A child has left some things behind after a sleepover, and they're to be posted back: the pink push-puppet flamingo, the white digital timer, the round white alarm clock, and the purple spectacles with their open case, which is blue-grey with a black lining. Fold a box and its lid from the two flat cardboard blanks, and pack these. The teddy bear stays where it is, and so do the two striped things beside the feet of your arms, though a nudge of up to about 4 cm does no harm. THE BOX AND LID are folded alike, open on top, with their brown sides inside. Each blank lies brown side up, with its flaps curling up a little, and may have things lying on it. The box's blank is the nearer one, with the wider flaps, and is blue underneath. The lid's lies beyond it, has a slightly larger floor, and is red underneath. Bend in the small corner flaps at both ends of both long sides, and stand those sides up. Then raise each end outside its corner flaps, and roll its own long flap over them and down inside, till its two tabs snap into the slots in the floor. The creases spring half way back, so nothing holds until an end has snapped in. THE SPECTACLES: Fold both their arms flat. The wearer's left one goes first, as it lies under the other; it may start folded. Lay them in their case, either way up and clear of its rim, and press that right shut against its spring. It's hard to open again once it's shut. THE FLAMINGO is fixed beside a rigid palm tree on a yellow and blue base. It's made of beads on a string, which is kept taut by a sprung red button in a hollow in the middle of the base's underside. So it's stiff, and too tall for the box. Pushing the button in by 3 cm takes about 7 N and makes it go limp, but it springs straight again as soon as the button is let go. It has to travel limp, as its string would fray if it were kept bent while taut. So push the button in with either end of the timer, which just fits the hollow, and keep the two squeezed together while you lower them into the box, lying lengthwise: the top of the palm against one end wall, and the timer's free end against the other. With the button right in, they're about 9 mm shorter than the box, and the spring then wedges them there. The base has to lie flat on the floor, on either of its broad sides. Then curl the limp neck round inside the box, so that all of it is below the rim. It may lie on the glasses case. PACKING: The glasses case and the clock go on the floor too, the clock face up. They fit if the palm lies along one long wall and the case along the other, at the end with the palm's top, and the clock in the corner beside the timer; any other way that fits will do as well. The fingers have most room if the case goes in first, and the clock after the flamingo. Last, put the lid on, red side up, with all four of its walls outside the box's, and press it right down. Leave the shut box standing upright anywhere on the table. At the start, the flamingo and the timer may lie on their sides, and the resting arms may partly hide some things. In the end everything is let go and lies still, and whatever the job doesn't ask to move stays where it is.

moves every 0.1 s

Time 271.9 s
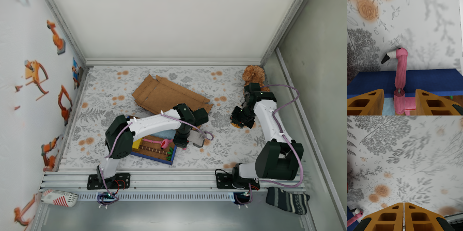C560 R571708353486598512583518447000 L507719338502600500466500406031

L500517501
L500516501
L501515502
L501511502
L501510502
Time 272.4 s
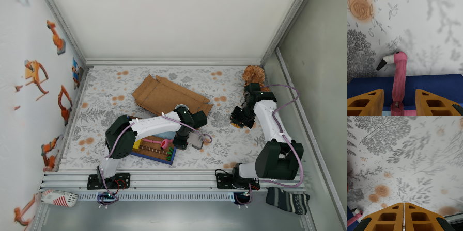C560 R571708353486598512583518447000 L507724338502600500465500406031

L501510502
L499513501
L499514501
L498513501
L499510501
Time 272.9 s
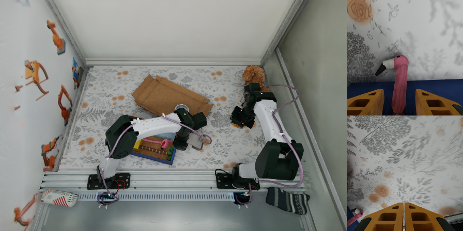C560 R571708353486598512583518447000 L508726338503600500465501406031

L499507501
L499505501
L498505501
L498505501
L498505501
L498505501
L498505501
L498504501
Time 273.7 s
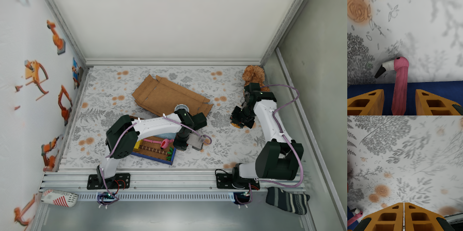C560 R571708353486598512583518447000 L508727338502600500465501406031

L498503501
L498501501
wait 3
L499501500500499500495
L499501500500499500495
L499500500500499500494
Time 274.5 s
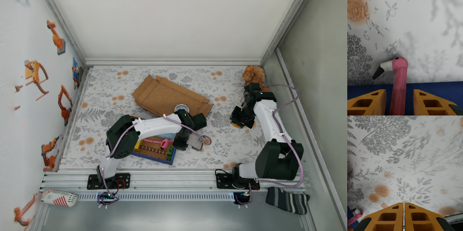C560 R571708353486598512583518447000 L507728338502600500465500406026

L500499500500499500494
L500499500500499499494
L500499500500499499494
L500499500500499500494
L501497500500499500494
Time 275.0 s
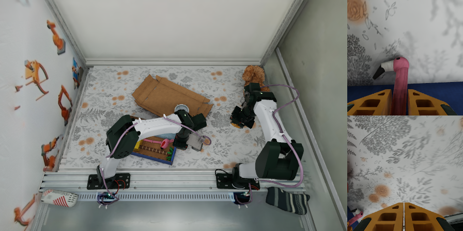C560 R571708353486598512583518447000 L507729338501600499465500406015

L501497501500499499495
L501497501500499499495
L501497501500499499495
L501497501500499500495
L501497501500499500507
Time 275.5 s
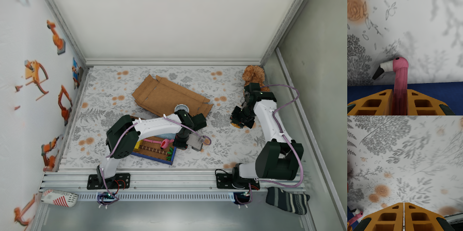C560 R571708353486598512583518447000 L507729338501600500465500406013

L501497501
L501497501
L501497501
L501497501
L501497501
L500497500
L499498500
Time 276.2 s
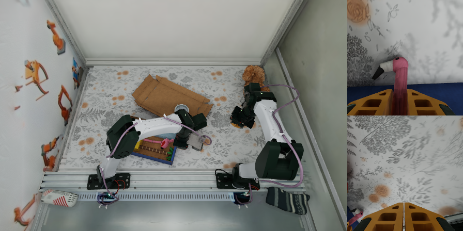C560 R571708353486598512583518447000 L508728338502600500465500406013

L499498500
L499498500
L499498500
hold
hold
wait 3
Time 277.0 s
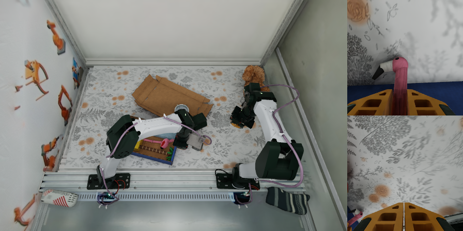C560 R571708353486598512583518447000 L508728338501600500465500406013

L495486503500496500500
L491472507500492500500
L488459509500489499500
L486452509500488499500
L483459505500484499500
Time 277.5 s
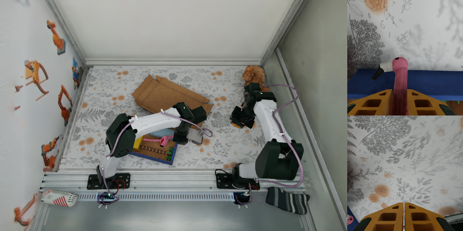C560 R571708353486598512583518447000 L506720342501600499475499403013

L481466502500480499500
L480473500500477499500
L482475502500475499500
L483476502500474498500
L483475503501473497500
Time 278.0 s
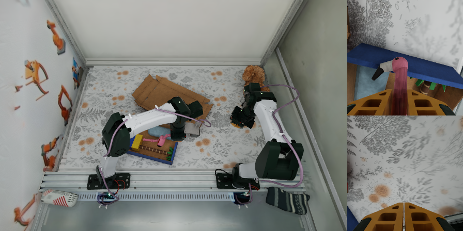C560 R571708353486598512583518447000 L501715343499600498502498400013

L483474503501472497500
L482474502501472497500
L485480502501472498500
L489484501501472497500
L490488502501472497500
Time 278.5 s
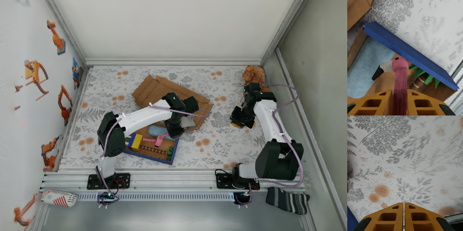C560 R571708353486598512583518447000 L497711345499600497535498406013

L491489502501472497500
L490490502501471497500
L490492502501471498500
L490493502500471498500
L490493502501471498500
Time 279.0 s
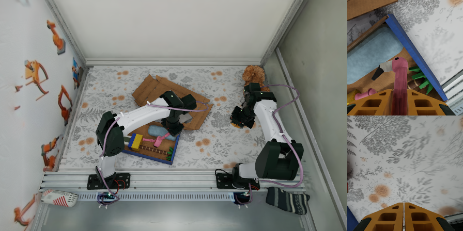C560 R571708353486598512583518447000 L495710347500600497564498423013

L490494502501471498500
L490494501501471498500
L491493502501471497500
L491493503502471497500
L492493503502471496500
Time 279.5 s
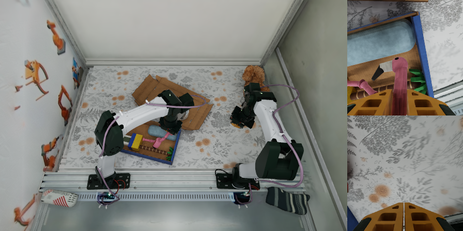C560 R571708353486598512583518447000 L492711348498600496586499449013

L493493503502471496500
L495494504502472496500
L497495504503473496500
L498496504503473496500
L498497503503473496500
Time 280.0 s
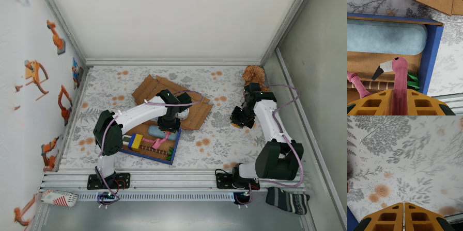C560 R571708353486598512583518447000 L491712349498600496598501480013

L498496504503473496500
L498497505503473496500
L498496505503473496500
L498497504503473496500
L499497503503473496500
